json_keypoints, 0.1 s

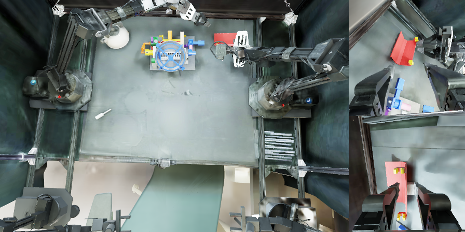R 238 -304 53, 58 4 -82, -81 -4 -58, 26. L 306 -148 130, -5 -86 -51, -71 -33 62, 54. Camera -291 -28 1016, 18 0 -98, 4 -100 0
{"right": {"points": [168.8, -308.6, 151.1, 256.7, -303.2, 66.5, 219.5, -305.2, 40.1]}, "left": {"points": [312.3, -44.5, 191.0, 279.8, -159.6, 152.9, 332.1, -135.5, 106.9]}}

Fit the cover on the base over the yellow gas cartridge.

{"right": {"points": [177.2, -310.0, 141.8, 265.2, -305.3, 57.3, 228.5, -307.3, 31.0]}, "left": {"points": [312.1, -44.6, 191.2, 279.8, -159.7, 152.9, 332.1, -135.3, 106.8]}}
